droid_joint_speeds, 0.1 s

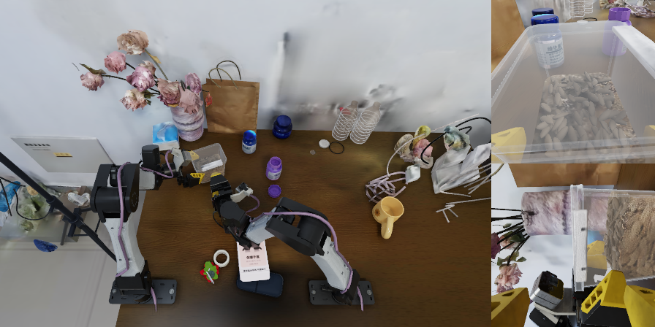R joints 62 127 58 67 41 92, 342 99 119, 93 35 -3, -3 0 -100, 66. L joints 2 121 56 28 67 35, 430 171 73, 34 -91 -23, -94 -35 -1, 81. Camera -141 16 977, 54 -2 -84, 0 -100 3

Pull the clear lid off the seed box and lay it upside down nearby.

[-0.25, 0.14, 0.14, 0.05, -0.52, -0.12, 0.30, 0.00, 0.00, 0.00, 0.00, 0.00, 0.00, 0.58]
